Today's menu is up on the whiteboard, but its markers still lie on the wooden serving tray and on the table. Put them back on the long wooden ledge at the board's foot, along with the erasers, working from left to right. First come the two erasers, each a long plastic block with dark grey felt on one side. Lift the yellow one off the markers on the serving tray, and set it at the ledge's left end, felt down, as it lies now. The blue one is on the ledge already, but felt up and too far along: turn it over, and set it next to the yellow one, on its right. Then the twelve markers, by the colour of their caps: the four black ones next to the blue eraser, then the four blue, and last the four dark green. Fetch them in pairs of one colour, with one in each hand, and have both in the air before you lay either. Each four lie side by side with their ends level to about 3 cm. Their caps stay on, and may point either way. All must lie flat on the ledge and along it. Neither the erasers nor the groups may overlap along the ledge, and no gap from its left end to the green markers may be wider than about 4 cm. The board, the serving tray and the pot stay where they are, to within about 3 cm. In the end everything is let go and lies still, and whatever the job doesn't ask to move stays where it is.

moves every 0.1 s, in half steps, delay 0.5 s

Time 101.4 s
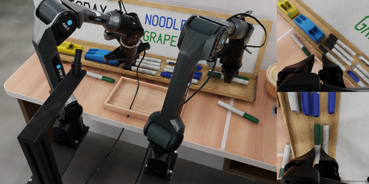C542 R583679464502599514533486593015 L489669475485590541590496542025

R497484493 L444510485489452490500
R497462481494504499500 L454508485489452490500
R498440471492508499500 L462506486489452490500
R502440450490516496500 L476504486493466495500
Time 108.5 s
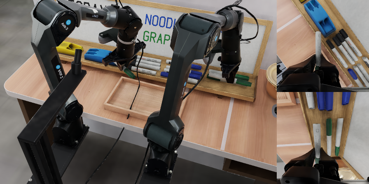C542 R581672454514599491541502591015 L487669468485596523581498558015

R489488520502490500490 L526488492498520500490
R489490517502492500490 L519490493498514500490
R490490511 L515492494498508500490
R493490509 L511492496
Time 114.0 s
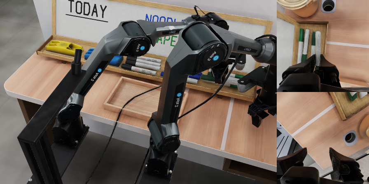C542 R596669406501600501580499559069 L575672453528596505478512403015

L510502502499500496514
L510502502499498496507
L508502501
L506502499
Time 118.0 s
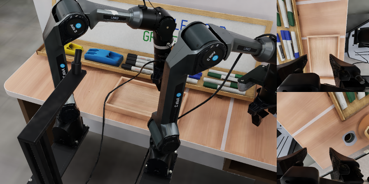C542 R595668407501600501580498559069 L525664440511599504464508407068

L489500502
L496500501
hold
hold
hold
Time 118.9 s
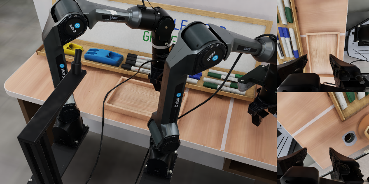C542 R595668407501600501580498559069 L522664441508600505464507407068

hold
hold
hold
hold
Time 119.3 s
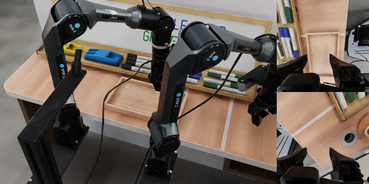C542 R595668407501600501580498559069 L522664441508600505464507407068

hold
hold
hold
hold
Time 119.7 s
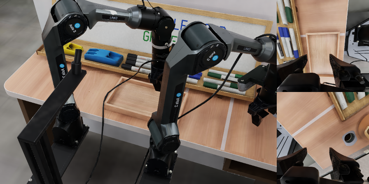C542 R595668407501600501580498559069 L522664441508600505464507407068

done
